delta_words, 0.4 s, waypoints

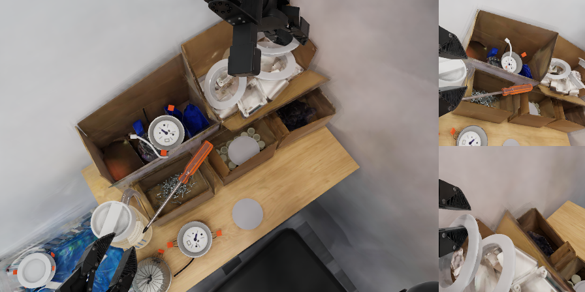R 157 547 407, 61 78 16, -79 56 24, 25. L -164 573 7, 15 60 78, 68 51 -52, 39. Camera 816, 1 95 31, 100 -1 0

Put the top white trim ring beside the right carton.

R right 4 up 9 near 106 tipnear 1 cw 26 tipleft 7 close 25 L right 0 tipaway 0 open 1
